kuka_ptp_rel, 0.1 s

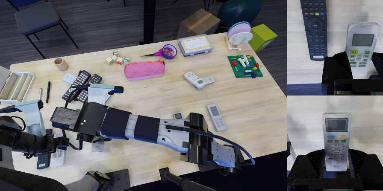R joints 68 136 131 -72 -3 76, 180 238 103, 4 23 -97, -11 -97 -24, 47. L joints 45 91 59 -64 0 45, 167 419 61, -6 -5 -100, 2 -100 5, 54. Camera 71 74 661, 40 -8 -91, -19 -98 0

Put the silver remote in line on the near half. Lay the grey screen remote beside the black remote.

R: PTP_REL {A1 0.37, A2 3.32, A3 2.47, A4 -0.30, A5 0.03, A6 -0.29}
R: GRIP(0.8)
L: PTP_REL {A1 0.12, A2 1.03, A3 -1.18, A4 2.10, A5 0.05, A6 0.26}
L: GRIP(13.3)
